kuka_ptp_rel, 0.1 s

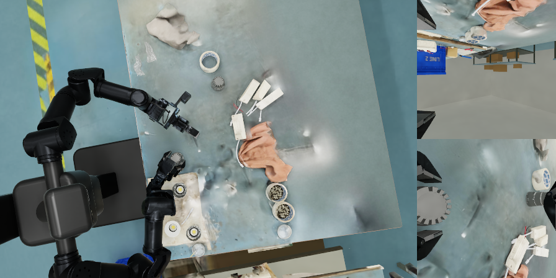R joints -34 -25 66 -113 -69 50 -40, 379 86 62, 50 50 -71, 71 -70 0, 70. L joints -7 47 -19 -105 137 21 2, 512 150 238, 71 -70 0, 0 0 100, 106. Camera 536 85 1464, 1 4 -100, 98 -20 0

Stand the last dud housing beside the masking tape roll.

R: PTP_REL {A1 0.03, A2 -0.02, A3 0.02, A4 -0.04, A5 0.12, A6 -0.04, A7 0.00}
R: GRIP(75.0)
L: GRIP(106.2)
